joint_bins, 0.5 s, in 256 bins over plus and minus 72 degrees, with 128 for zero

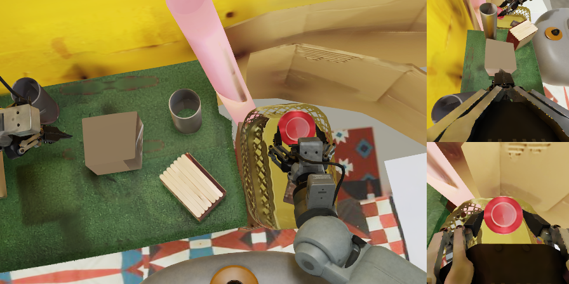R joints -69 55 -14 111 42 -8 51, 419 -164 1, 84 -5 -55, -6 -100 -1, 77. L joints 122 22 -61 -90 -53 -12 55, 409 276 150, 1 -64 -77, -100 -2 0, 0. Camera 165 37 1111, 21 -2 -98, -10 -100 0

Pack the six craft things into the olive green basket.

129 100 120 119 93 158 98 180 128 128 128 128 128 128 128 0
